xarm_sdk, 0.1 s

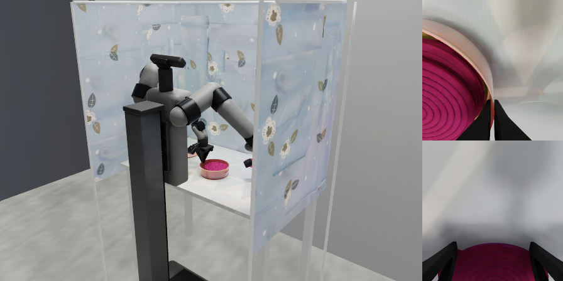R 433 -230 12, -1 -1 -100, 72 70 -1, 71. L 329 97 57, 1 -1 -100, 1 100 -1, 3. Camera -1073 -1116 852, 72 60 -34, 64 -77 0
right.set_servo_cartesian([433.3, -229.5, 12.3, -179.3, 0.1, 134.3])
right.set_gripper_position(671)
left.set_servo_cartesian([329.4, 97.0, 57.2, -179.6, 0.3, 179.3])
left.set_gripper_position(30)

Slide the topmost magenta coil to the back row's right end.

right.set_servo_cartesian([439.8, -239.5, 15.3, -179.4, 0.8, 133.9])
right.set_gripper_position(678)
left.set_servo_cartesian([327.9, 94.6, 57.3, -179.4, 0.3, 179.3])
left.set_gripper_position(0)
